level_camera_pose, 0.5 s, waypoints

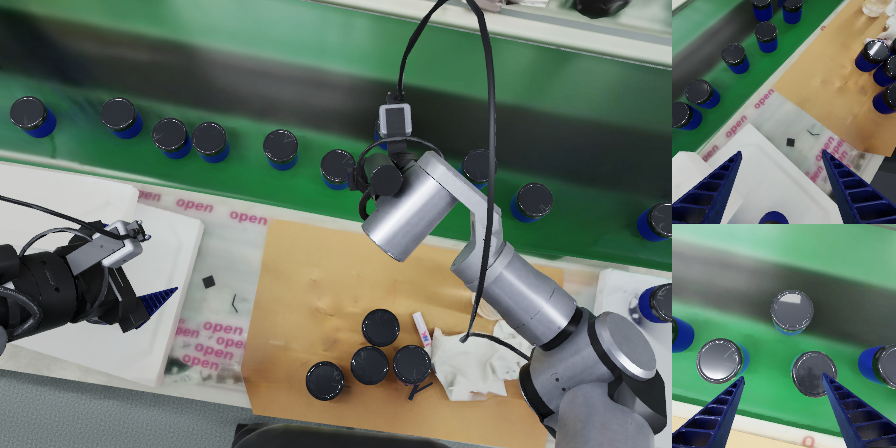R 88 935 293, -4 86 50, 100 0 8, 81. L -242 826 120, 55 77 32, 50 0 -87, 81. Camera 1023, 0 98 21, 100 0 0
R522734323496586550600500508081 L440706280555577532550500413081

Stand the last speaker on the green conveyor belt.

R517731288496590542600500509082 L440706280555577532550500413082
